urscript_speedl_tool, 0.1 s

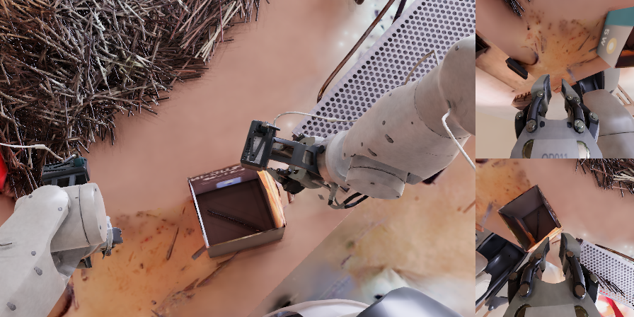R 59 1207 302, -56 82 16, 28 0 96, 18. L -216 1186 167, 0 100 0, 98 0 21, 19. Camera 1383, 0 97 25, 100 0 0

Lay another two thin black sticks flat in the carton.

speedl(in_tool([-0.067, 0.095, -0.063, 0.03, 0.23, -0.11]), a=5) # right
rq_move(218) # right
speedl(in_tool([0.000, 0.000, 0.000, 0.00, 0.00, 0.00]), a=5) # left
rq_move(214) # left
